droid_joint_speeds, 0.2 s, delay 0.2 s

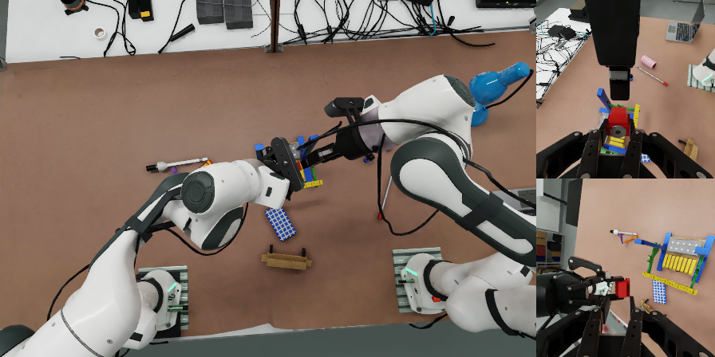R joints 38 -9 3 -110 40 115 9, 373 -43 481, -14 61 -78, 26 -73 -63, 34. L joints -24 -13 -26 -122 -23 142 34, 365 5 434, 22 -54 -82, -95 -30 -6, 37. Camera 237 72 1203, 14 -1 -99, -7 -100 0

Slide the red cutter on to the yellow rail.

[0.02, 0.03, 0.02, -0.03, 0.01, 0.07, -0.01, 0.62, 0.00, 0.00, 0.00, 0.00, 0.00, 0.00, 0.00, 1.00]
